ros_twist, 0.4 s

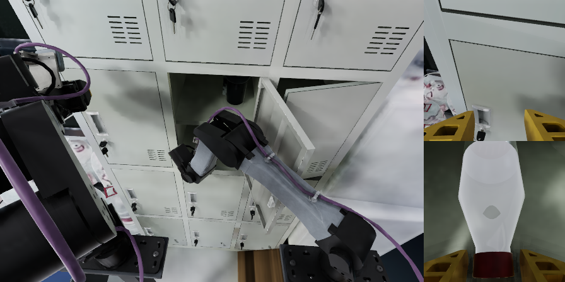R 435 70 -185, 85 -24 -48, -26 -97 3, 38. L 308 387 201, 93 17 -32, 20 -98 8, 35. Camera -143 25 525, 68 3 -73, 6 -100 2

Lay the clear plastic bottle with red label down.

right_twist: {linear: {x: -0.005, y: -0.007, z: -0.008}, angular: {x: -0.03, y: 0.03, z: 0.01}}
right_gripper: {position: 0.051}
left_twist: {linear: {x: 0.000, y: 0.000, z: 0.000}, angular: {x: 0.00, y: 0.00, z: 0.00}}
left_gripper: {position: 0.035}
